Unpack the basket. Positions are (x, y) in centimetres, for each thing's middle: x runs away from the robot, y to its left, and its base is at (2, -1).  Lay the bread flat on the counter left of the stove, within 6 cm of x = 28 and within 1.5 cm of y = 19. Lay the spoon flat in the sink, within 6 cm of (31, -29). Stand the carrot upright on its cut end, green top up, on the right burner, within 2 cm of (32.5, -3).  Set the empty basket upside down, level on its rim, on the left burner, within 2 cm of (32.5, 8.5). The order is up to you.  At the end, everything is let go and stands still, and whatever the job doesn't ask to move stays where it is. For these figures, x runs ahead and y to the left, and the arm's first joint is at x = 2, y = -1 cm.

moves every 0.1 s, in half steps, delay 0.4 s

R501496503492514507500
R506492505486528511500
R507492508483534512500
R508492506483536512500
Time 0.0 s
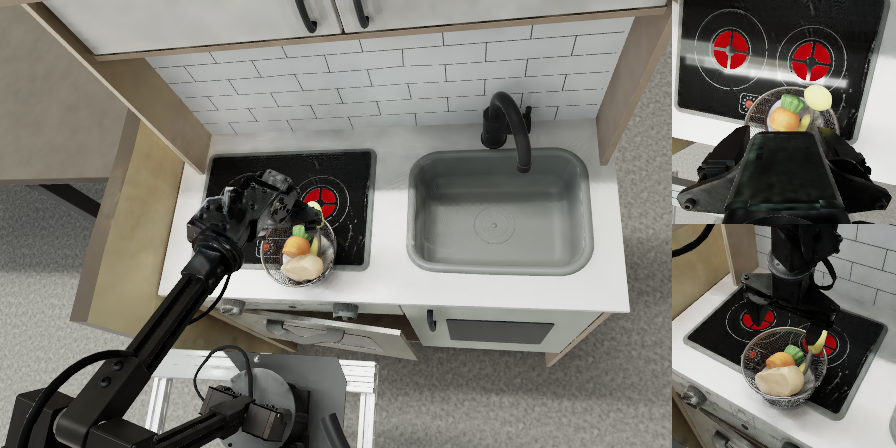C565 R446660311485598516401486493056

R506494501482534514500
R507494499482534514500
R508496497483536512500
R508498497483536512500
R509498495482536514483
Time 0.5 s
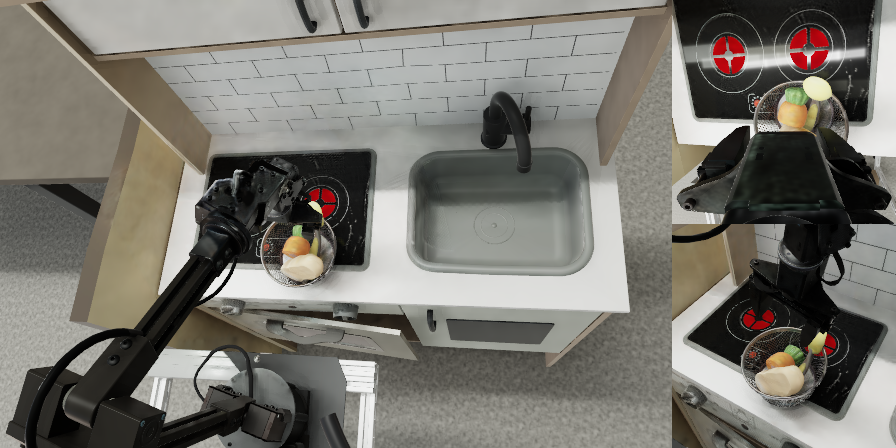C565 R445658311476597505405475520056

R508500497482536514483
R508502497481536511490
R509502495481536511500
R508502497482536514500
R509502495482536514500
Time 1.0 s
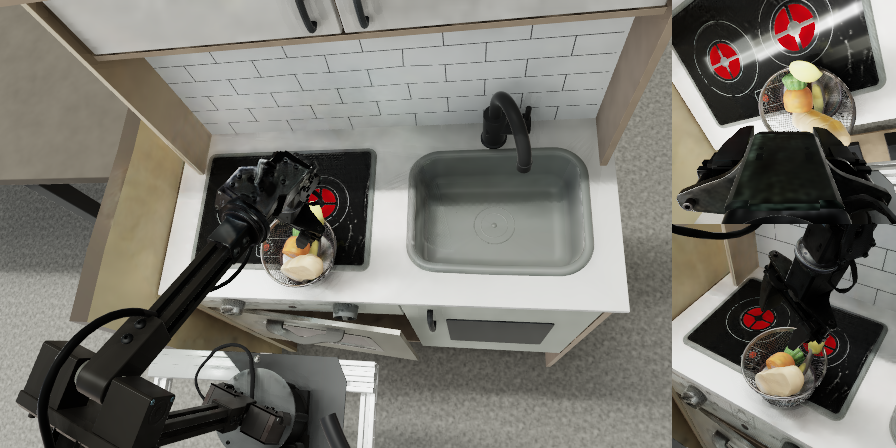C565 R445658310463593499420469552041

R509502495480534513500
R507502495480534513500
R505504494480534513500
R504506491478534514500
R504506493478534514500
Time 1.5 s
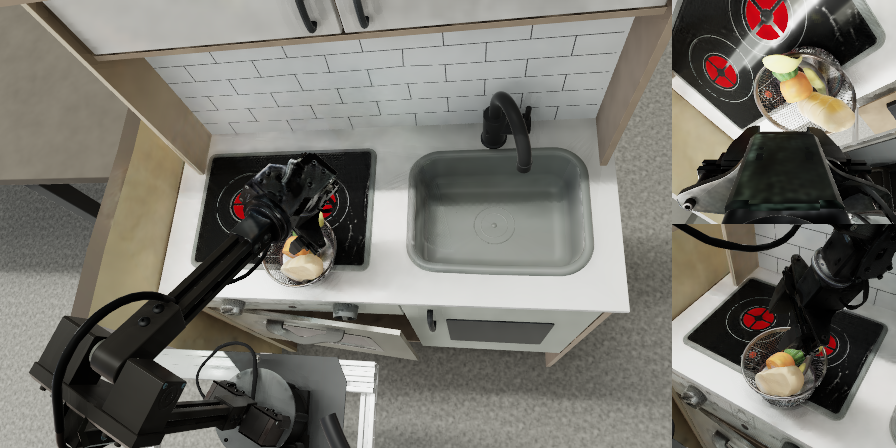C565 R446658309451587496444471578040

R505504494479536514500
R505504494480536513500
R506506492478536514500
R504504493479534514500
R504506493479534514500
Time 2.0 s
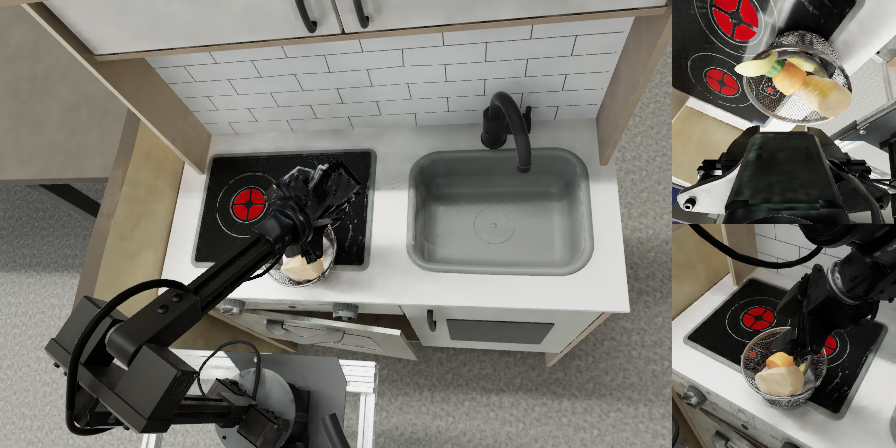C565 R447658309439579499473480594040

R504504493478534514500
R504504493478534514500
R504504493479536514500
R504506493479534514500
R505506494478534514500
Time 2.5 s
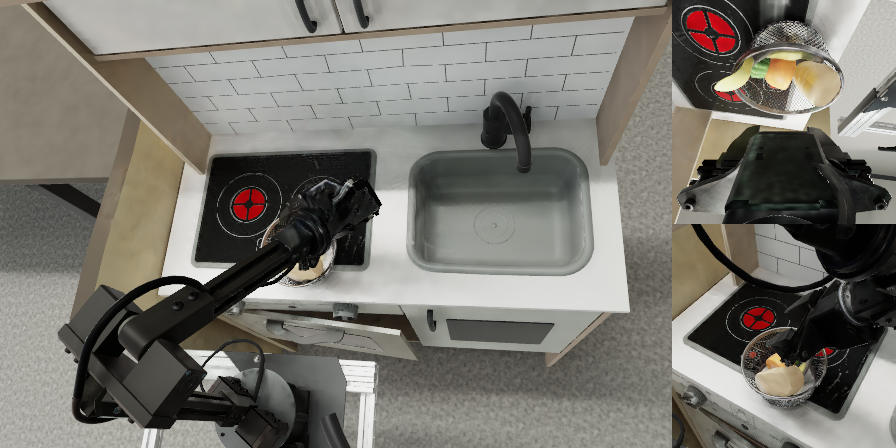C565 R448659309430571507505495600040

R504506496478536514500
R504506496479536514500
R505506494480536513500
R505506494486520506500
R504504496494506499500
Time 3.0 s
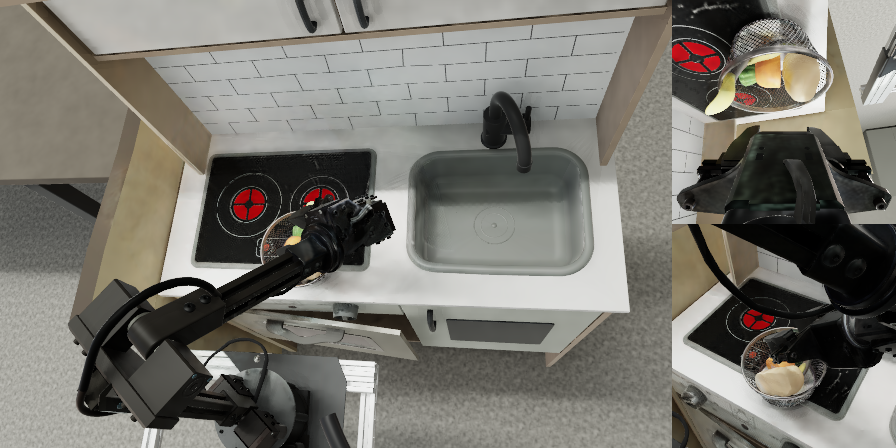C565 R448659308425563518534514593040

R503504499
R504504497
R504504497
R501504498
R501502498
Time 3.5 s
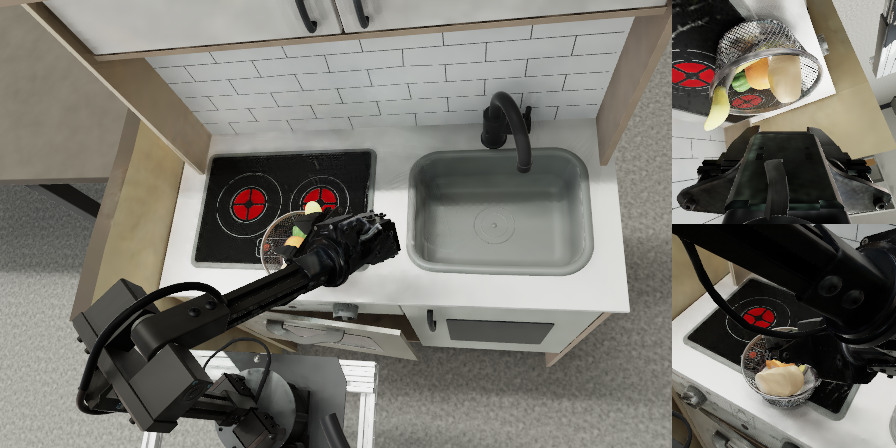C565 R449660308423559524545524586040

R501502498
hold
R503522490
R503546481
R503546481496502503500
R501538485
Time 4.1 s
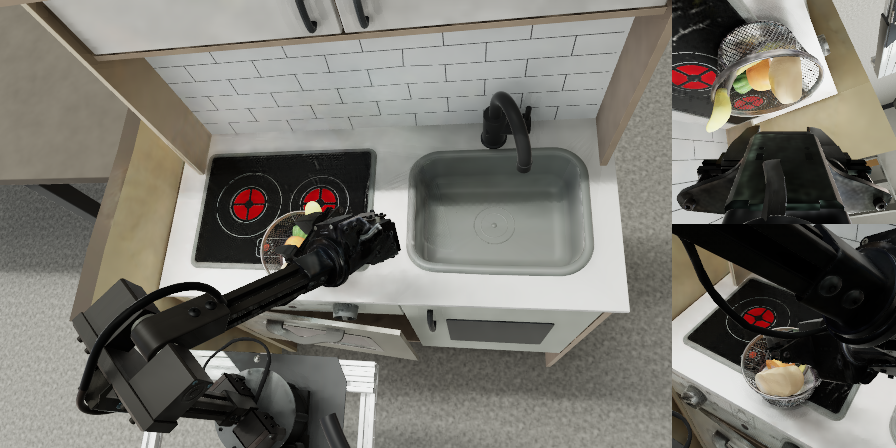C565 R449660308424560524546524585040

R503526490
R502518492
R501510494
R500508496
R502506496500498500460
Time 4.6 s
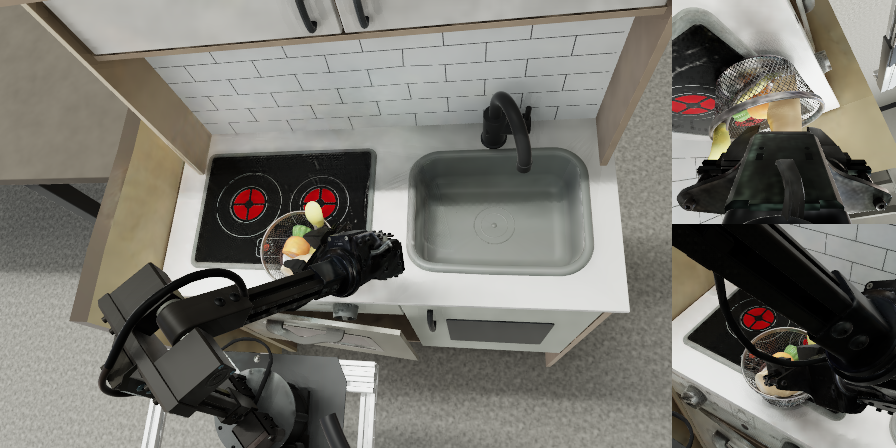C565 R450669305424560525548525584040

R501504498500498500460
R501504498500498500475
R501504498500498500476
R506492501501498498476
R511482501501500498476
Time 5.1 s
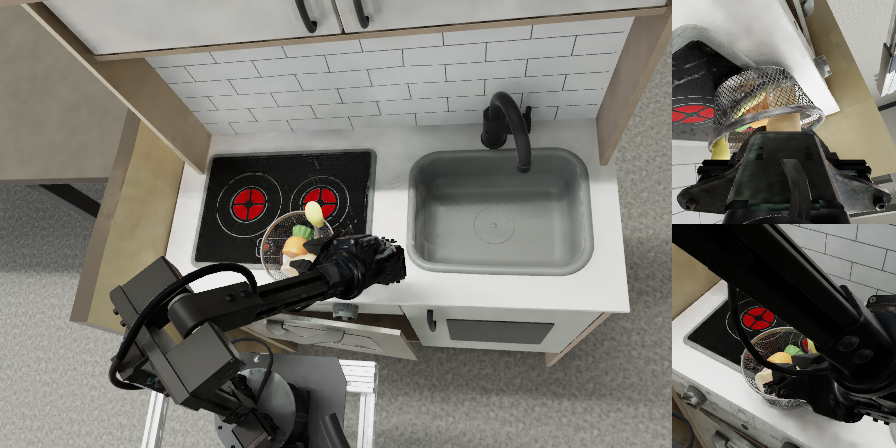C565 R450670305424560525548526584024

R512466499
R512454499
R511434501
R506422501
R505448503
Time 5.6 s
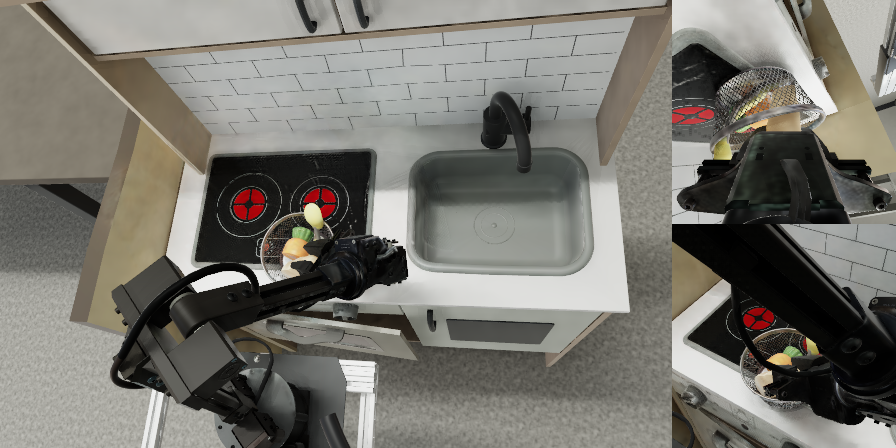C565 R450669304423559524547528584024

R504478502
R503494499
R503496499
R502496501
R502496501
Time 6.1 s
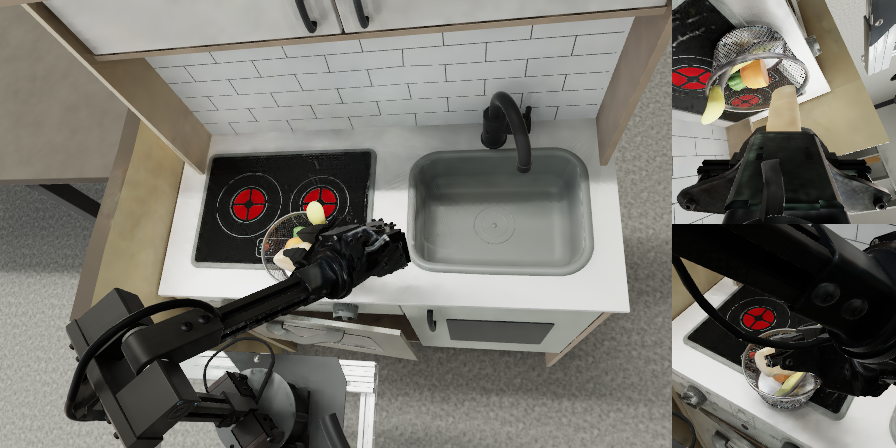C565 R452657304423559525547526584024

R500496500
hold
hold
hold
R480494508509498487490
R460488514518496473490
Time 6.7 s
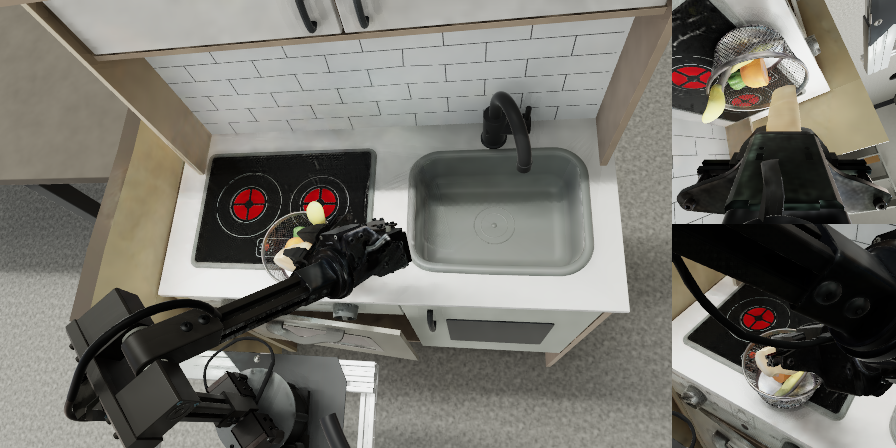C565 R452656304423559525547526584024

R455484514523496467490
R453486510524494469490
R457486510525496472490
R455488509527494473490
R450488511530492475490
R445492511529490477490
R436498513530486479490
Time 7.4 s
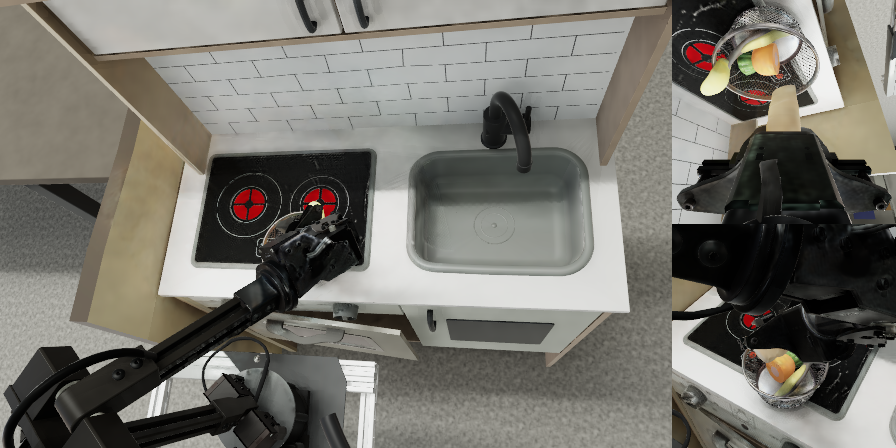C565 R446653306439572533549502587024

R429500514531484482490
R422510513524482487490
R420518512520480492490
R426522510513482495490
R428526509511484492490
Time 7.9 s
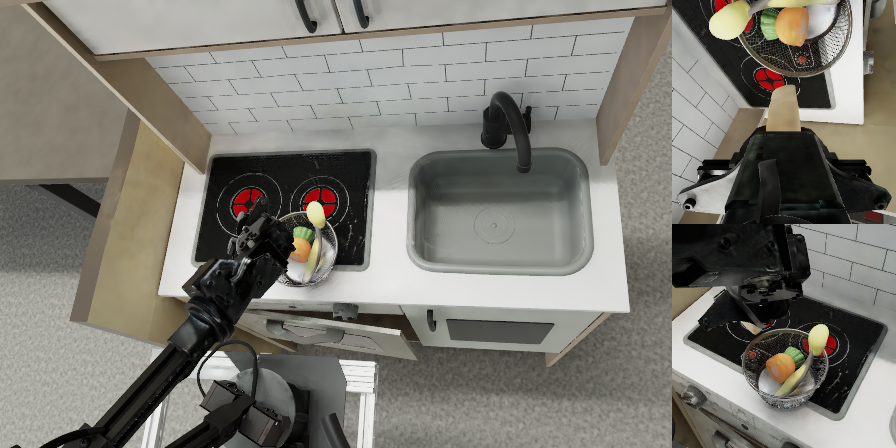C565 R432651310454574549537466586024

R429530512512486490490
R431532508508488493490
R434534512510494489490
R434536516514496485490
R447532507508496488490
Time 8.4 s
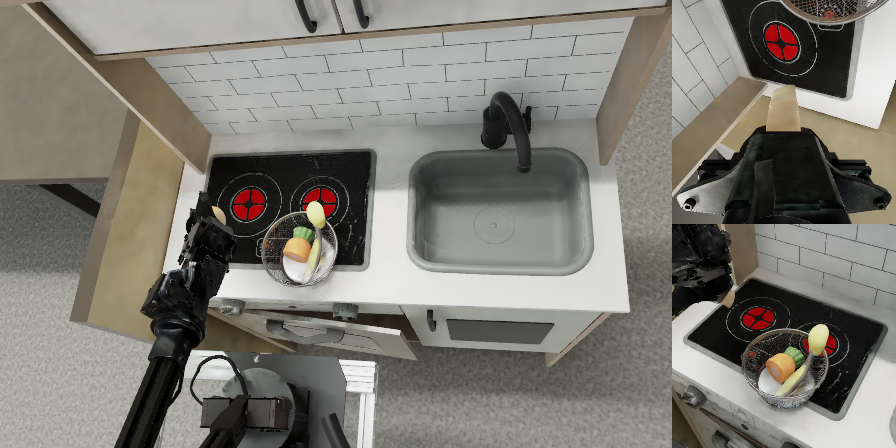C565 R416654315455569557524448582024

R453534506510500485490
R450536515518506478490
R445542511520506474490
R456540507522508473490
R469538505522510473490
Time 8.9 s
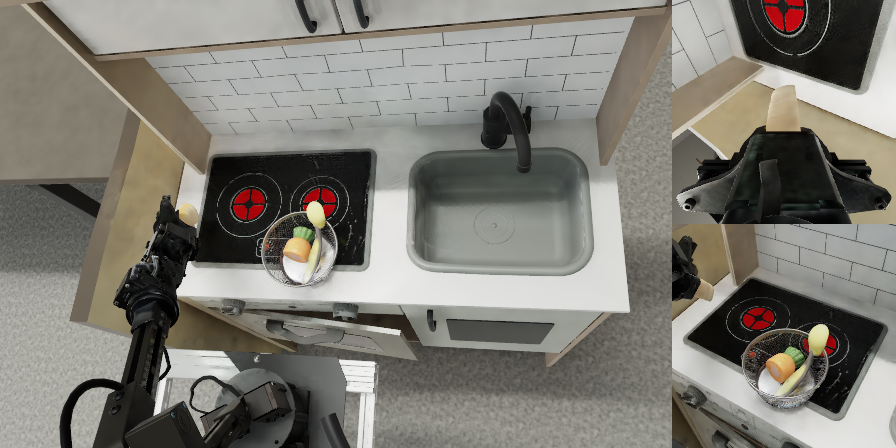C565 R404660319463567565516436575024

R477540502520510474490
R489540495509504482490
R497540492500498491490
R501514498499500497523
R501492503501500498523
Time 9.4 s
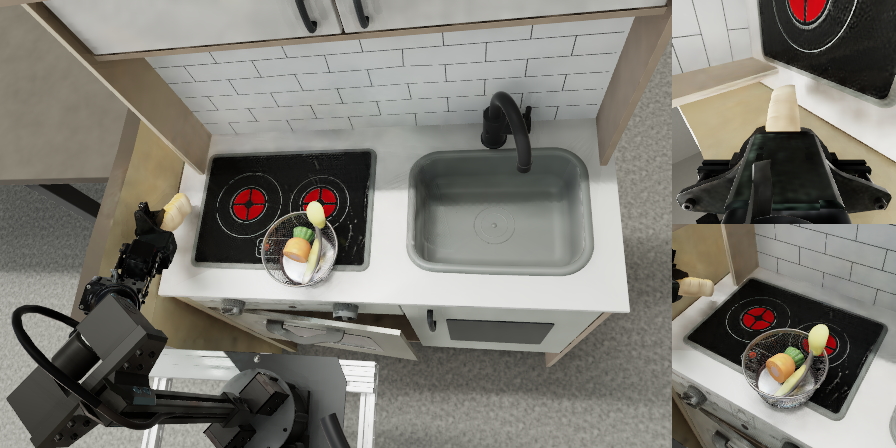C565 R396667323482559579507421561024

R502494487500502500519
R501504476
R499514466
R502522465
R503526468498500495500
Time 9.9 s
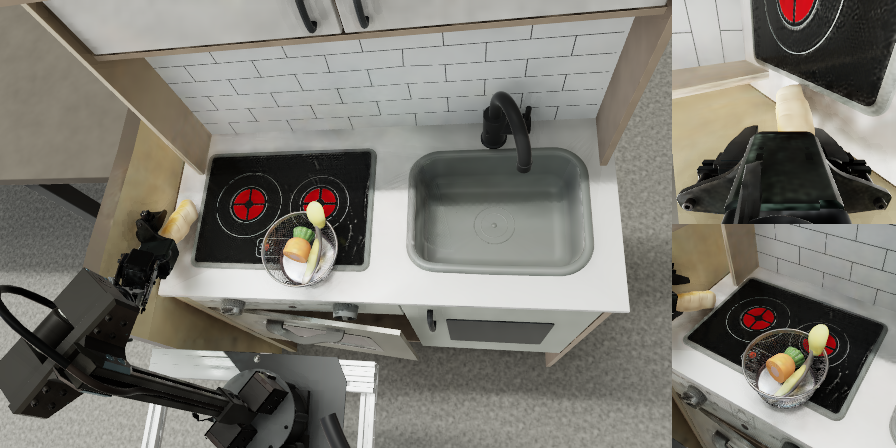C565 R395672322487559580504420559046

R503520477
R504516478
R503514479
R503512479
R505512480
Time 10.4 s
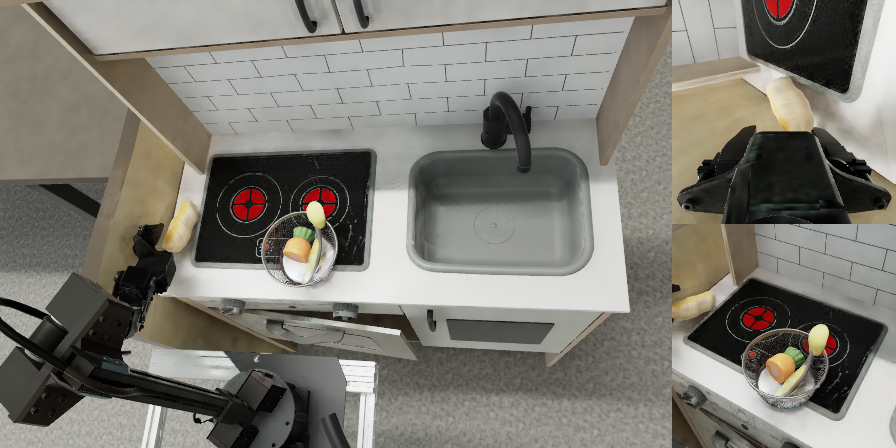C565 R393674317486557581505419559046

R505512480
R503512479
R505510485
R504506491
R507506495
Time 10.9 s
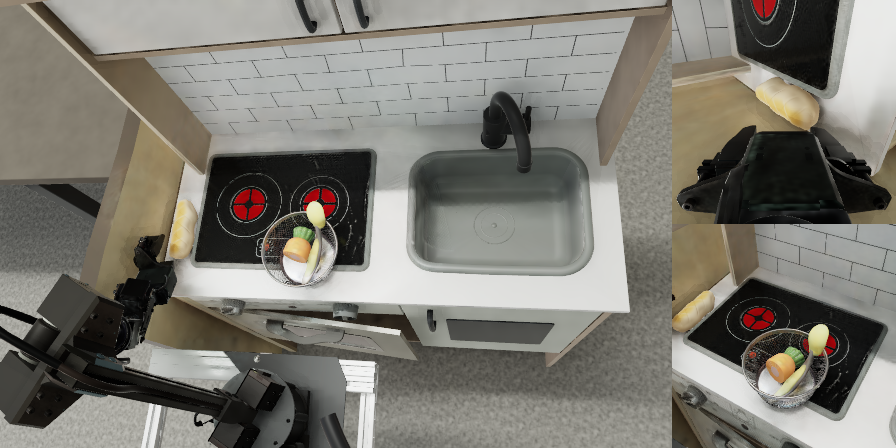C565 R393675313486557581505419558046

R507506495
R504506496
R507506495
R504504496
hold
hold
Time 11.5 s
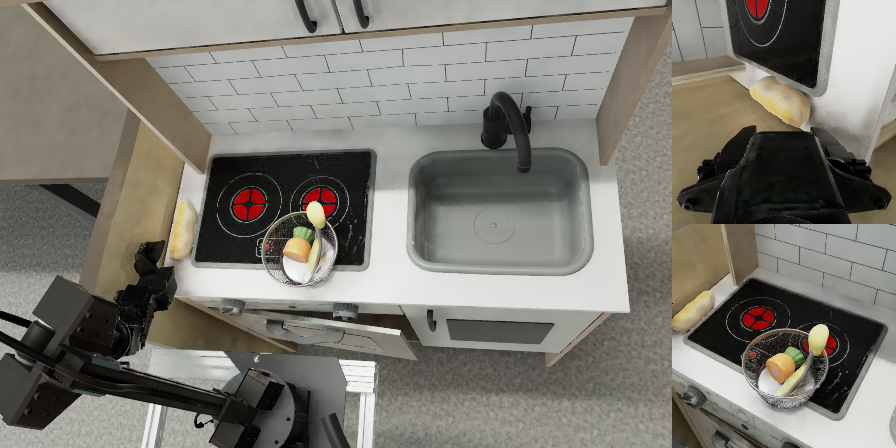C565 R393676312486558581504419559046

hold
R503480475503498499500
R506460452
R527446455501484507500
R549438473501474516500
R567448491506484514500
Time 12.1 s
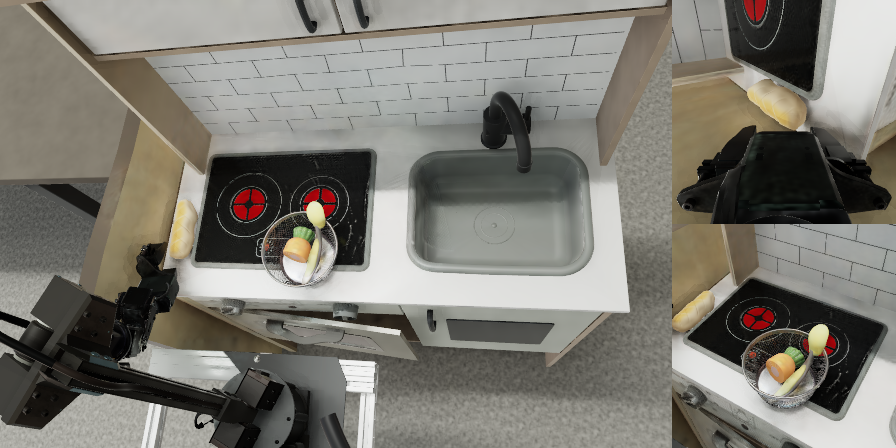C565 R395677310489559580503420559046

R568452507513500515500
R565460508514502512500
R544472506512502508500
R547474510513506502500
R557472515517508497500
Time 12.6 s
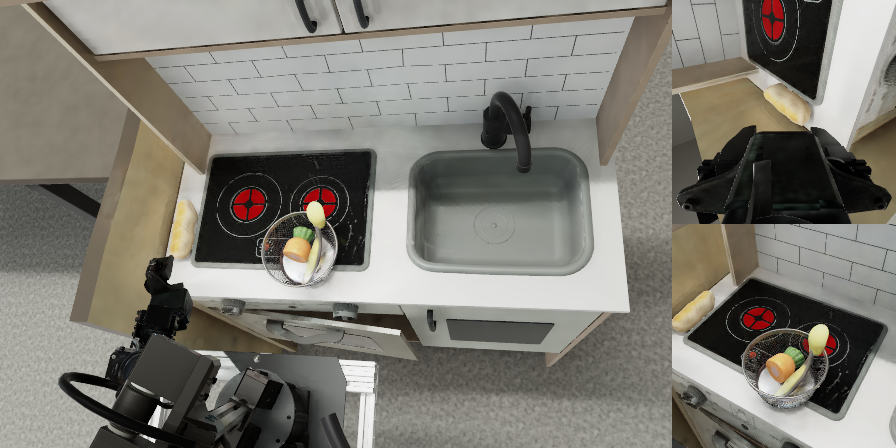C565 R406665303475555580503418557046

R565468517521514499500
R566470519516518490500
R569468523512518479500
R555472520511514483500
R555480520503512477500
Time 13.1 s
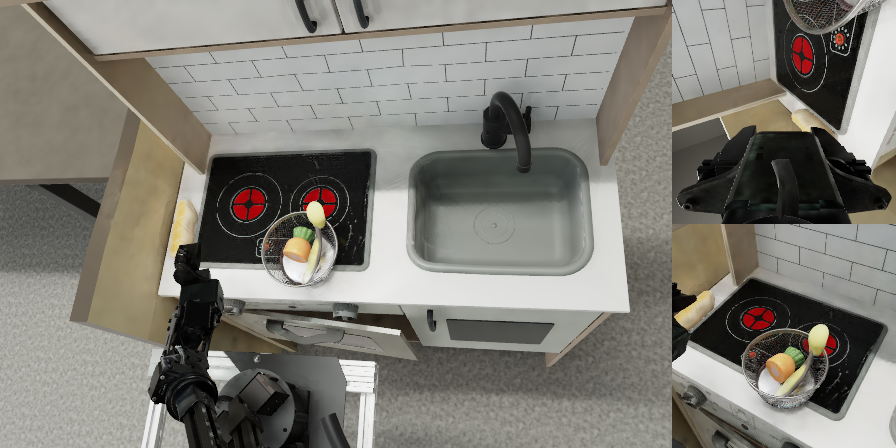C565 R419658305478545587508412547046

R559486525494512468500
R565486527489510463500
R556490526484504465500
R548496524480498468500
R542500523477494471500
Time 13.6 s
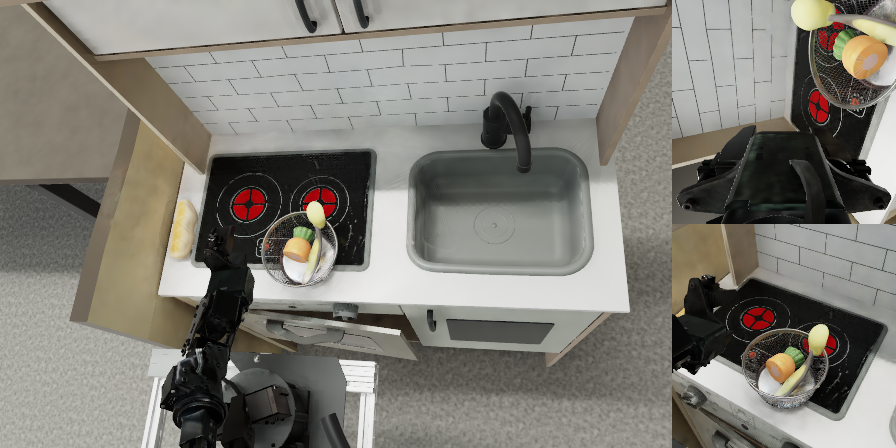C565 R433654310496545589495411545046

R537504520474488472500
R535504520473486473500
R530506517474484476500
R525506517473482478500
R523508516472478480500
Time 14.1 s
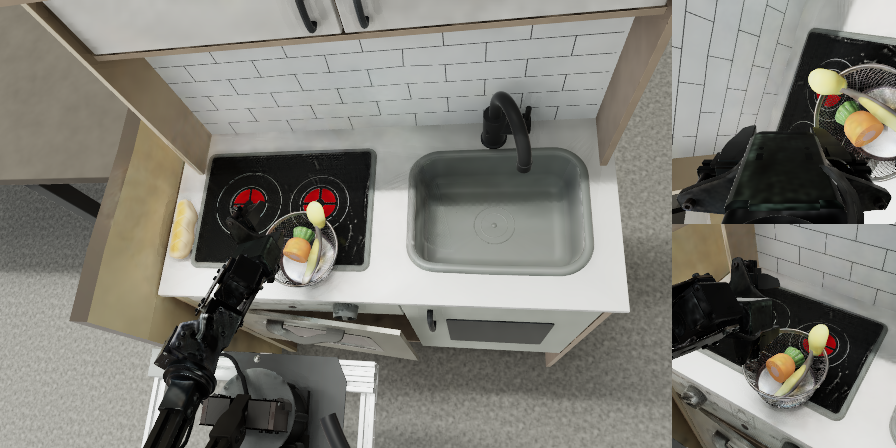C565 R443655315505560580470425558046

R522508513474478480500
R521506512476478481500
R519506512474476480500
R519504512476474481500
R518504509476474481500
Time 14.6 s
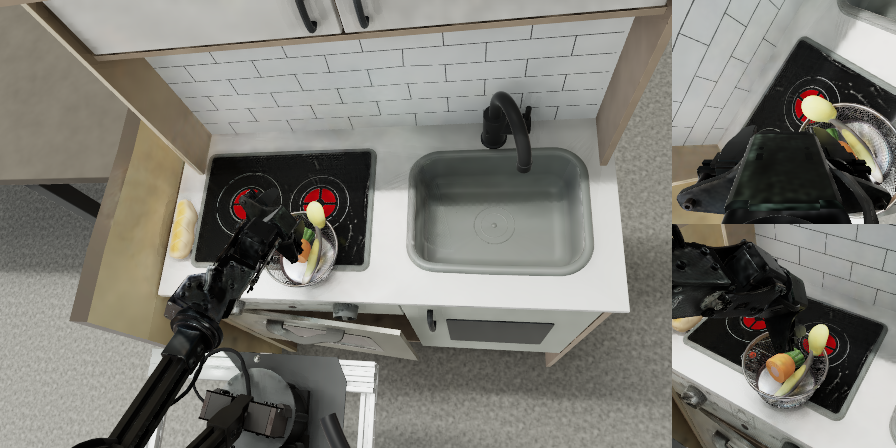C565 R447658318504576565446447565046

R516506508475474483500
R511504510475470483500
R509504509476470481500
R509502509478470482500
R512502508477470484500
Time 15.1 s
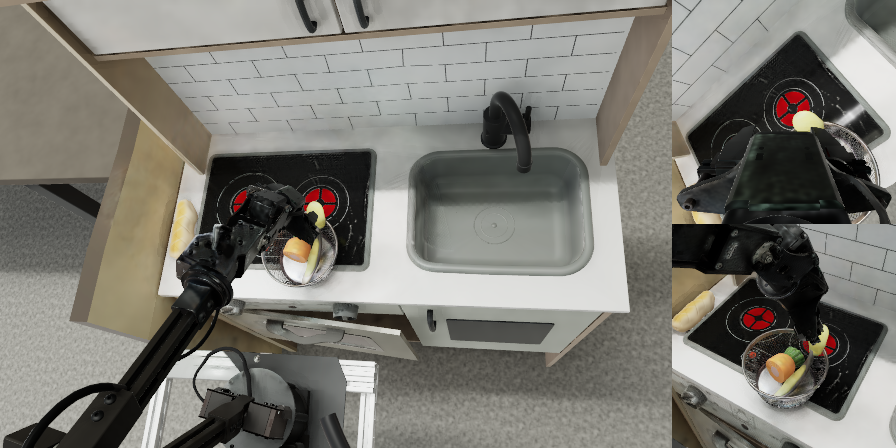C565 R449661320502588548425470559046

R510502507475470483500
R510502507475470483500
R511502510475470483500
R508498506486482488500
R504496504496492496500
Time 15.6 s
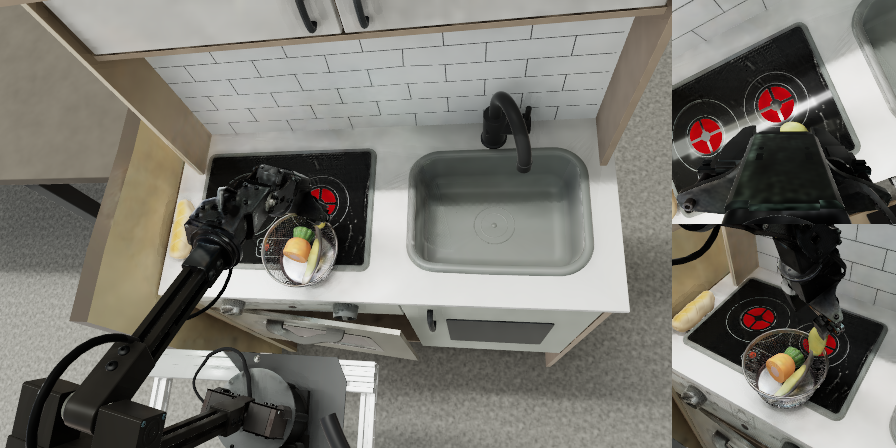C565 R452662321505595531412490546046

R504496502
R504494502
R504494502
R504496502
R504496502
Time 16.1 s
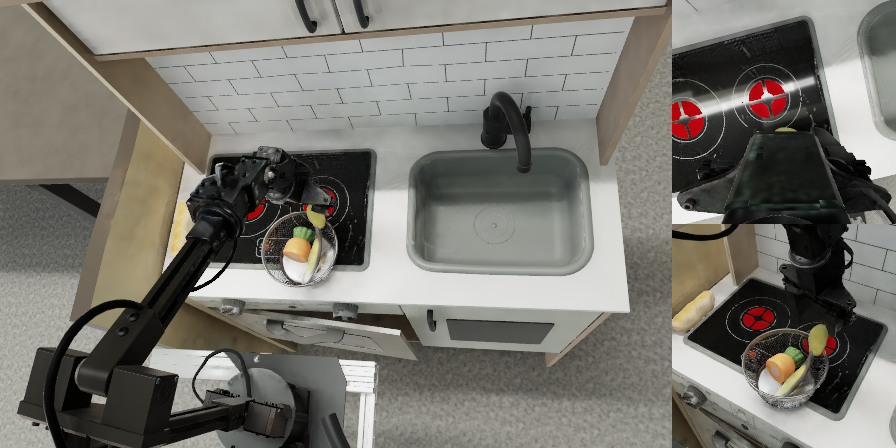C565 R452664321508598519405501532046

hold
hold
hold
R498522495499500502500
R496546489498502504500
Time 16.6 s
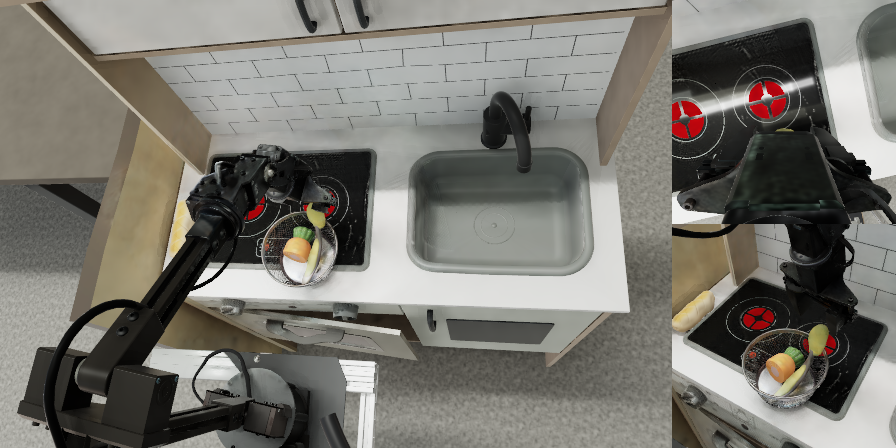C565 R453663322508598519405502531046

R496546489
R497534487
R498518495
R498514495
R497508496499502502460
R497506496499502502460
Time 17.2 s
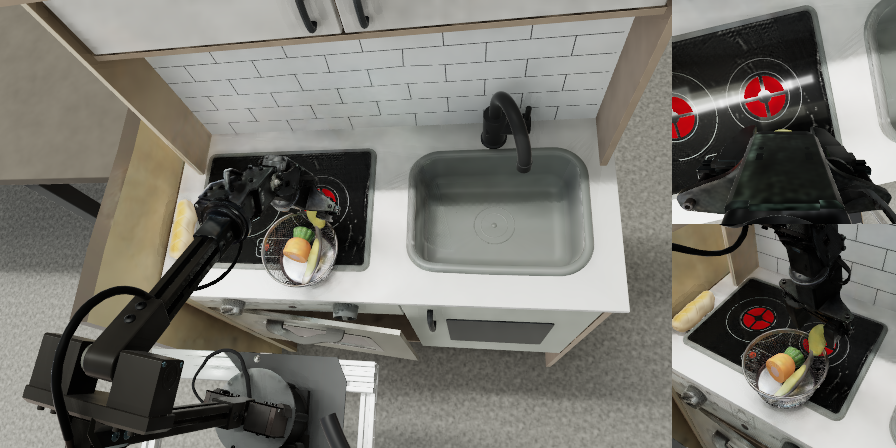C565 R453669321508598518405502531046

R499506497499502502468
R499506497499502502472
R508498502499502502472
R514490507500504500472
R521468517
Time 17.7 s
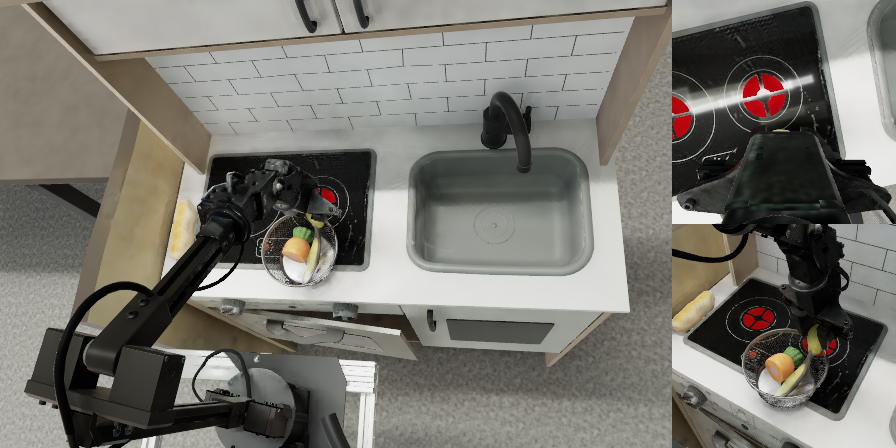C565 R453670320508598518405502530029

R525448521503502499490
R532428516
R532418507
R521444506506502501490
R509474504506502501490
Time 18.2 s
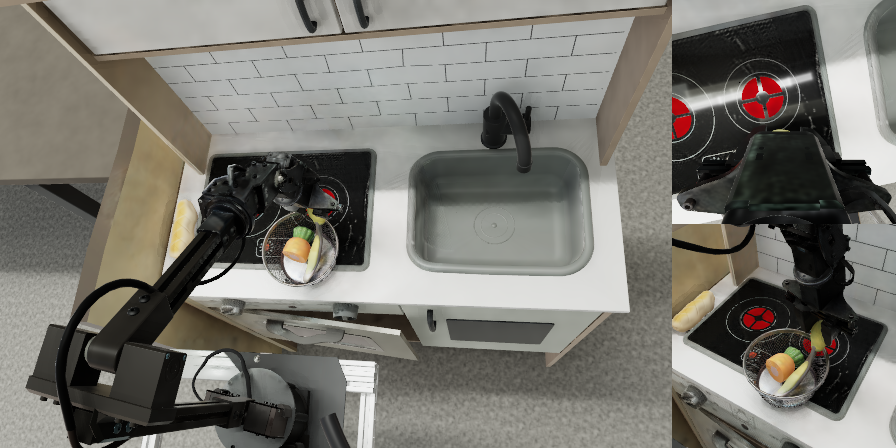C565 R455666322509598516404503529029

R500494500
R500494500
R502494501
R502494501
R502494501
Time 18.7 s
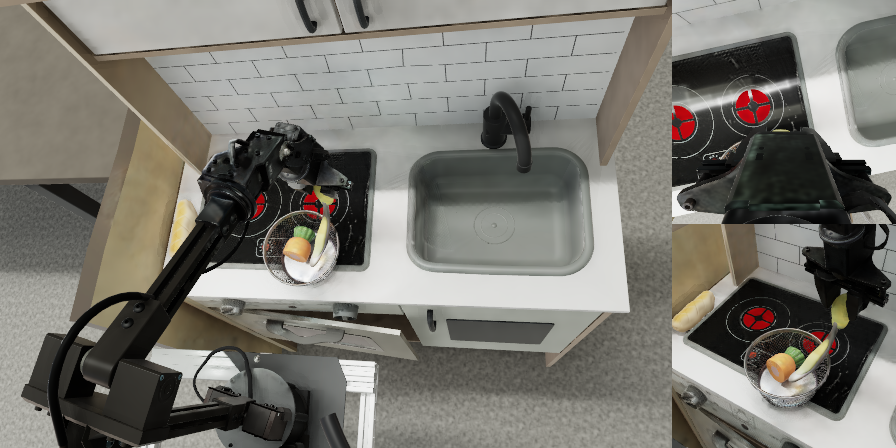C565 R459658323508598516404503529029

hold
hold
hold
hold
hold
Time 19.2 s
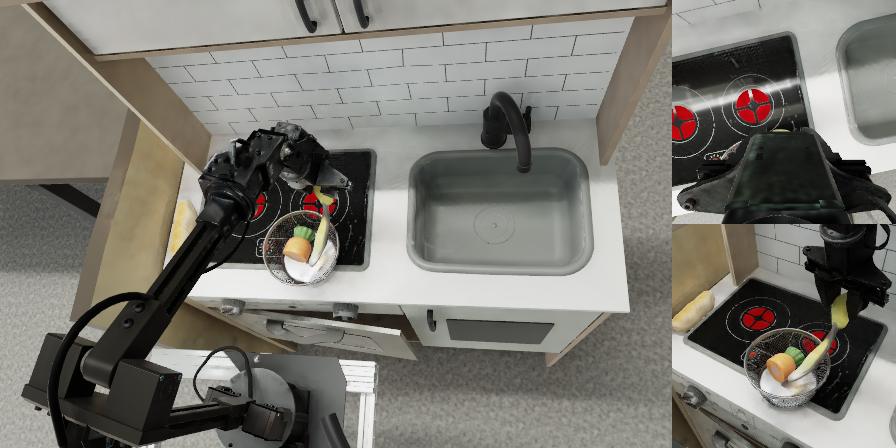C565 R459657323508598517405502530029

R529496505494490499490
R557494510486480497490
R567494513487482496490
R566516510482480496490
R568524511482474496490
R552522508486482497490
R548532506484480497490
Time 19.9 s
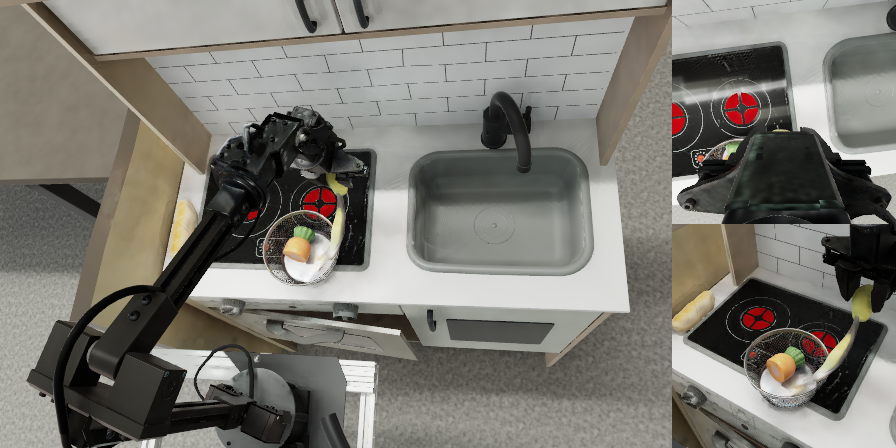C565 R467654325508599513402505518029

R554540504479470492490
R557550502477468493490
R552552499478468496490
R547548501479466494490
R544548502479466492490
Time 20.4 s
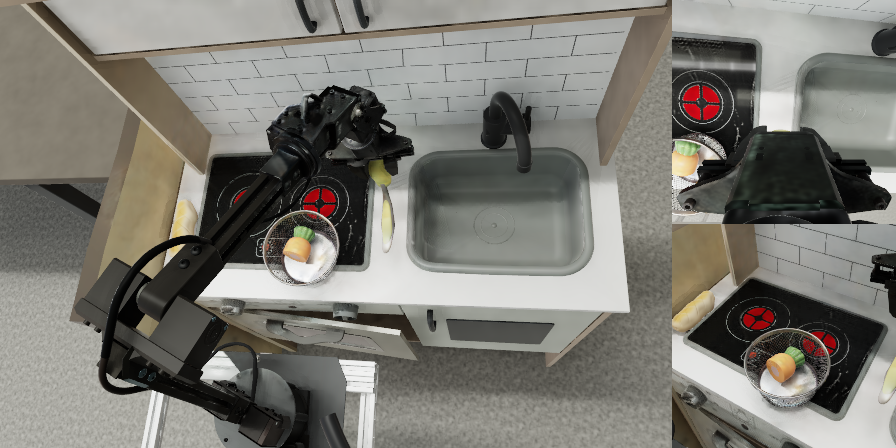C565 R480659327509599504401510494029

R538546499479466492490
R536544495479466494490
R531542495479466494490
R529544496479466492490
R521540499481464493490
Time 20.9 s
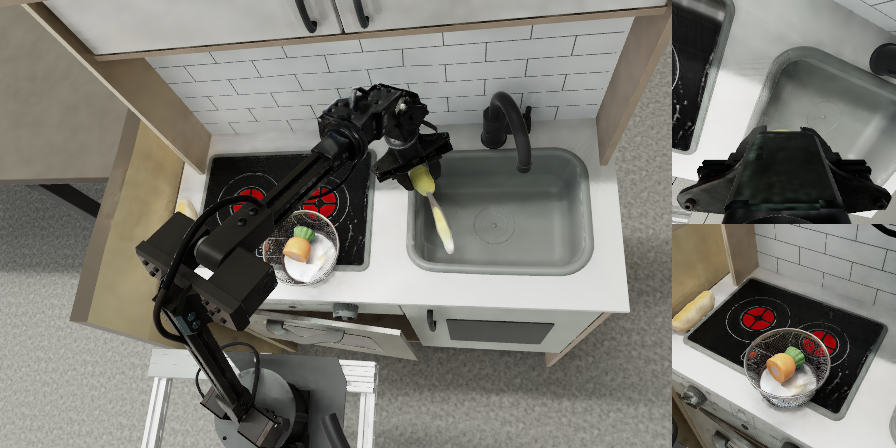C565 R491670327515598490408510463029

R514540503481464493490
R511542501480464495490
R509544495479462494490
R513544491480468495490
R515544487482472496490
